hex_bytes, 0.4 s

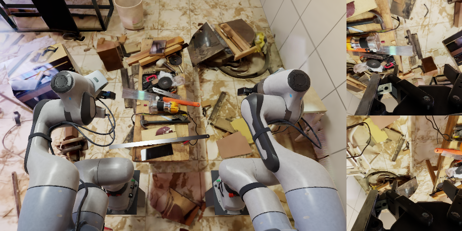R 360 734 512, -2 88 47, -100 -4 4, 88. L -341 745 510, -3 89 45, -100 -7 7, 88. Camera 1118, 0 88 48, 100 0 0

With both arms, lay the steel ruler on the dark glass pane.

9B6917A0386394CAC80059A16B29AB6FC974AF5000
